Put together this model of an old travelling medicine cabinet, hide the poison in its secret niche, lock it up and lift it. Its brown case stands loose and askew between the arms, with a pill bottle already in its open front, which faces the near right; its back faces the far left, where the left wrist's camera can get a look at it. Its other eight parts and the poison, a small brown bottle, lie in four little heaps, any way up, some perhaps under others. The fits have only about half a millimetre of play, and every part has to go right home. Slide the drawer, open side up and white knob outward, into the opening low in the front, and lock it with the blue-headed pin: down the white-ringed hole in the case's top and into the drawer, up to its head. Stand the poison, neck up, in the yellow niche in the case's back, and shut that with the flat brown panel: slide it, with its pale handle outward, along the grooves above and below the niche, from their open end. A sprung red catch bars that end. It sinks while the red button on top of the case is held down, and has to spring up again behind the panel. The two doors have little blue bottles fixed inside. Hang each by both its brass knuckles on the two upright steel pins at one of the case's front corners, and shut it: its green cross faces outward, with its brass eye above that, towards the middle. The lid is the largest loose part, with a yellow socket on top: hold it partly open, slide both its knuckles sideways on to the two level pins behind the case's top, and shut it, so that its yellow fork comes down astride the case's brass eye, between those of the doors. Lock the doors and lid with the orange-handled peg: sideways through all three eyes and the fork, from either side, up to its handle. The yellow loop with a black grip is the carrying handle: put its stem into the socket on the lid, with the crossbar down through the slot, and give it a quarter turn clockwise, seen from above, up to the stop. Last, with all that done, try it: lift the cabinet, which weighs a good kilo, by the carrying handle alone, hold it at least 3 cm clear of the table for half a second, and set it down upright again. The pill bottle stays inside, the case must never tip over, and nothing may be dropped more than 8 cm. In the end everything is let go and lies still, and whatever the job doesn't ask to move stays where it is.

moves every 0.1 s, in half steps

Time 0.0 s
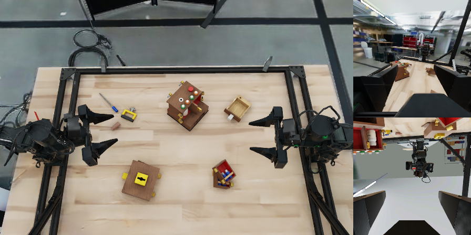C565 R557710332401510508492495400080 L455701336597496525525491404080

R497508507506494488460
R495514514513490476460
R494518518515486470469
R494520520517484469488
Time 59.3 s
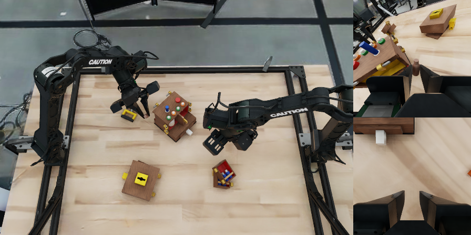C565 R538743346479596517568501574022 L475740364548559435413529461016

L542492556438458498490
L536494555444462499490
L527496555452466499490
L519496547461474499490
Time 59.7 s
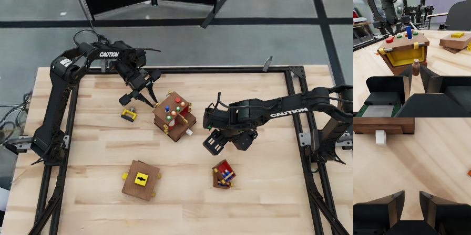C565 R538743346479596517568501574022 L481739375566535433426510433016

L513498536471482499490
L507500523484488500490
L504500509492494500490
hold
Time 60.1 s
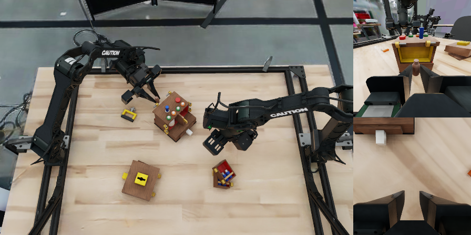C565 R538743346479596517568501574022 L483739379571528435432503427016

hold
hold
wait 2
L503500497
L505500495
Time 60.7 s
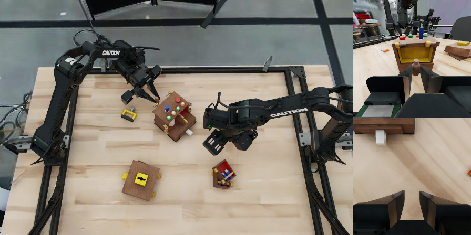C565 R538743346479596517568501574022 L483739379571527435432503427016

L506502492
L506500492
L506500492
L506500492499500502490
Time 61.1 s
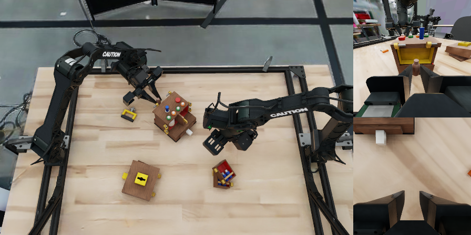C565 R538743346479596517568501574022 L484739377571527435432503427016

L506500492
L506498492
L507500494
L503500497
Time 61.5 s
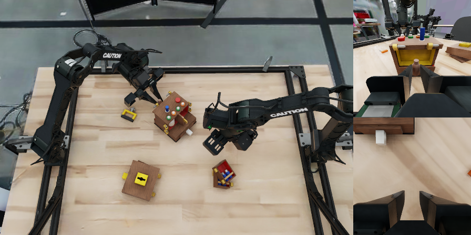C565 R538743346479596517568501574022 L486739376571528435432502427016

hold
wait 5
L503498497
L505500495
L507500494
